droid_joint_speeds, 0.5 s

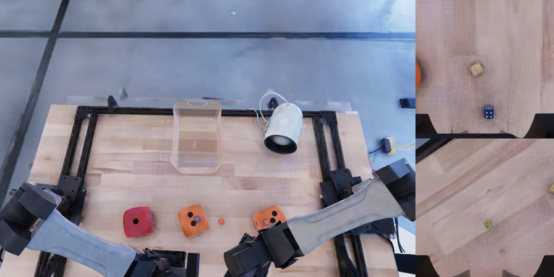R joints 15 108 76 -43 -11 -32, -150 -126 84, -27 17 -95, 56 83 -2, 42. L joints -22 115 78 -40 -6 -25, -183 138 34, 0 -23 -97, -100 7 -1, 42. Camera -144 5 884, 40 -2 -91, -2 -100 1

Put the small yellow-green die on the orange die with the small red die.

[0.07, 0.40, 0.17, 0.02, -0.03, -0.52, 0.40, 0.00, 0.04, -0.02, 0.07, 0.00, 0.02, 0.41]
